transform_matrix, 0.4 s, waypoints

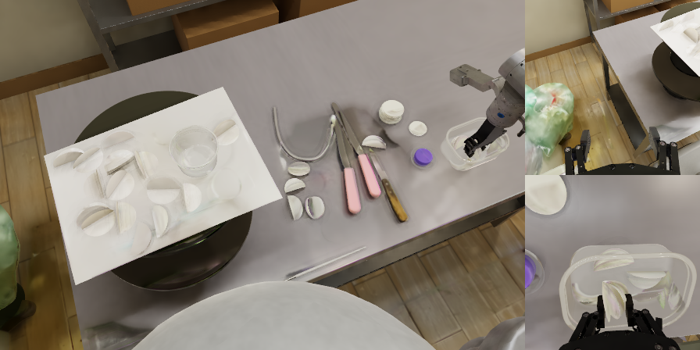R 354 -633 42, 1 -12 -99, 7 -99 12, 23. L 258 434 372, 76 -30 -58, -36 -93 1, 71. Camera 94 3 833, 43 -18 -89, -38 -92 0
right matrix: 0.998 0.065 0.007 0.354 0.065 -0.991 -0.116 -0.633 0.000 0.116 -0.993 0.042; gripper: 0.023
left matrix: 0.542 -0.362 0.758 0.258 -0.206 -0.932 -0.298 0.434 0.815 0.006 -0.580 0.372; gripper: 0.071

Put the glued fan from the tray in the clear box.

right matrix: 0.998 0.068 0.003 0.353 0.068 -0.991 -0.118 -0.632 -0.005 0.118 -0.993 0.018; gripper: 0.037
